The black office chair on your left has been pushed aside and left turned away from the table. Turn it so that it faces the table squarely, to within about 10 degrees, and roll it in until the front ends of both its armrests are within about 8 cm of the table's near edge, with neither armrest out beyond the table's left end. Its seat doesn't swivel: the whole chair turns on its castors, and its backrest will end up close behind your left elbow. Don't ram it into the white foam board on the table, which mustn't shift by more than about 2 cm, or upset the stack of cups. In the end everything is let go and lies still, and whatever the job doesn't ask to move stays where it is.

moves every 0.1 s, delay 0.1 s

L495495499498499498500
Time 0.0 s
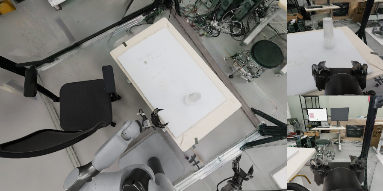C579 R659738192568528568571502429087e539730084 L535739261575560527534500406088e415688174

L490490498497498496500
L481482498495495493500e493477482
L476477498493494491500e491469478
L467472502491491491500
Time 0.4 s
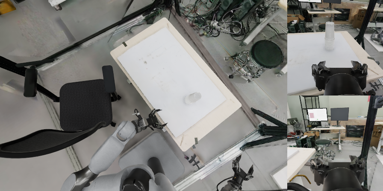C579 R659738192568528568571502429087e539730084 L529731260580554526538488408088e414683167

L462467506490488490500
L460467513491485492500e499466471
L460468519491483493500e496462479
L461474523492483497500
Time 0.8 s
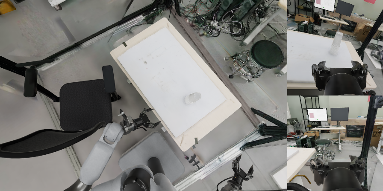C579 R659738192568528568571502429087e539730084 L515717264582546535552468421088e414673157

L462477529493482499500
L466480535494481501500e495483501
L467484539494481503500e489479512
L468493539494483507500
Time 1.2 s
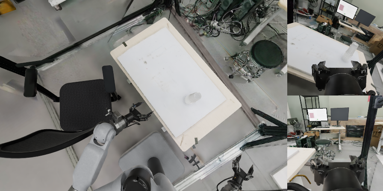C579 R659738192568528568571502429087e539730084 L500710278569551551572461442088e413666156

L468496542495483507500
L467501546495483507500e483483538
L465506548494484508500e480470548
L461517546492485511500
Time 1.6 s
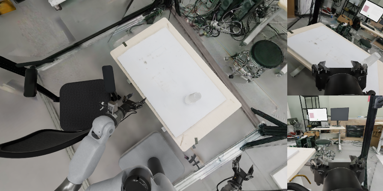C579 R659738192568528568571502429087e539730084 L486710296549563561587465466088e407661170

L460520547493485510500
L460524546493487509500e491470553
L458527544492488508500e494463553
L454533539491489509500
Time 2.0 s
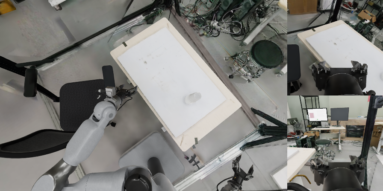C579 R659738192568528568571502429087e539730084 L470720314528574561596474487088e403652190

L453534537492490507500
L454537533492491505500e504482542
L451539531492492505500e507481542
L449541528492493505500
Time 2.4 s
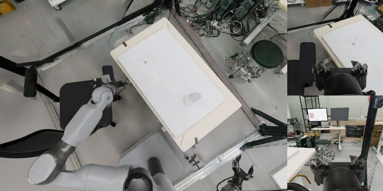C579 R659738192568528568571502429087e539730084 L452734328515582555598481502088e404646207

L449541526492493504500
L453538521492495503500
L457535519493496502500
L462530515495496501500e511497529
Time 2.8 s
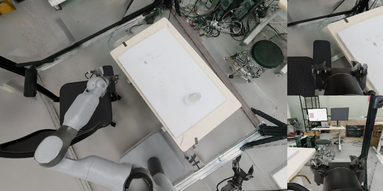C579 R659738192568528568571502429087e539730084 L435749336509588546598485510088e407644221

L467526512496497501500e511495526
L473520507496498501500
L479516505497498501500
L486510504
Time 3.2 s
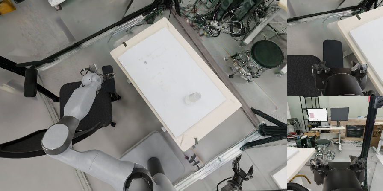C579 R659738192568528568571502429087e539730084 L425757340507590542598486514088e411644229

L492507503499499500500
L496503502
hold
hold
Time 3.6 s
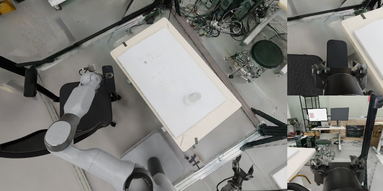C579 R659738192568528568571502429087e539730084 L422759341507591542598486515088e412644231

hold
L500504502
L498507504
L497508505
L497507505
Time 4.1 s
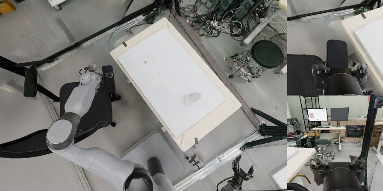C579 R659738192568528568571502429087e539730084 L422761342507591542598486515088e413645233

L499508504
L499508504e506498511
L500509504e507497512
L498509503
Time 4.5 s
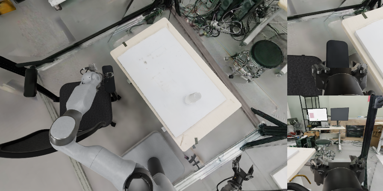C579 R659738192568528568571502429087e539730084 L423764344507591542598485515088e414645236

L498509503
L499509504
L500508504
L499508504
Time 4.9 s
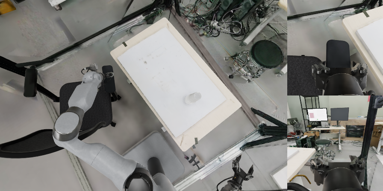C579 R659738192568528568571502429087e539730084 L422768345507591542598486515088e417645240

L500505503
L499505502
L500505503
L500505503
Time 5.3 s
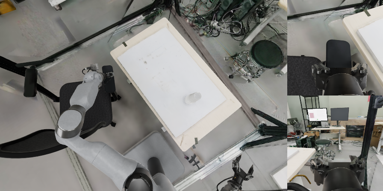C579 R659738192568528568571502429087e539730084 L422770346507591541598486515088e418646242

L500505503
L499505503
L500505503
L500503502
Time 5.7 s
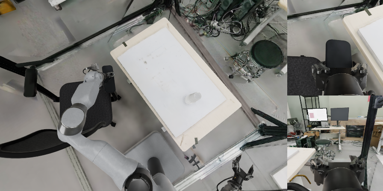C579 R659738192568528568571502429087e539730084 L423772347507591542598486515088e419646244

L500501501500499501495
L499500500500499500495
L500500500500500500490
L500500500500500500495e502497503
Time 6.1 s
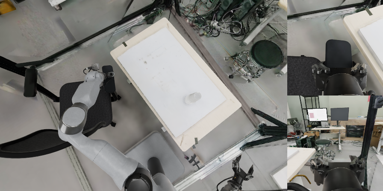C579 R659738192568528568571502429087e539730084 L423772347506591541598486515087e420646245

L499500500500500500495
L499500500500500500495
L500500500500500500505
hold
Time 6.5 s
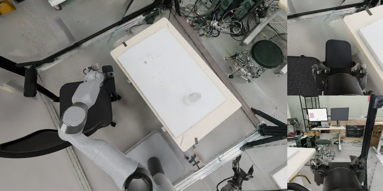C579 R659738192568528568571502429087e539730084 L423772347506591541598486515087e420646245

hold
L501500497500502500500
L503500493500503500500
L506500486500505500500
L508500481501505500500
L511500474501506500500
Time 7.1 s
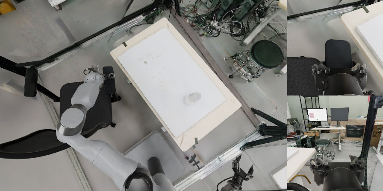C579 R659738192568528568571502429087e539730084 L424772343509590542599486509087e418645241

L514501468500507500500
L519501462500508500500e482499468
L523501459501509500500e481501464
L529500454501511499500
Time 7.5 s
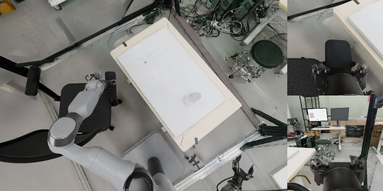C579 R659738192568528568571502429087e539730084 L430772330512590543599488498087e412643230

L533500452501512498500
L537501450501512498500e487500464
L539501451501512498500e487505463
L541500452501512497500
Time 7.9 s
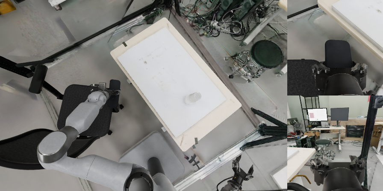C579 R659738192568528568571502429087e539730084 L440772312518589543598489483087e406642217

L543500452500513497500
L544500452500513498500e494503472
L544500452500513498500e494508470
L544500454501512497500
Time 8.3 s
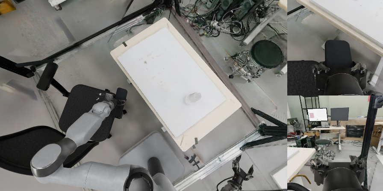C579 R659738192568528568571502429087e539730084 L453772295526588541593489466088e404642207

L544500454501512497500
L545500452500512497500
L545500452499512498500e498506479
L544500452499512498500e498510478
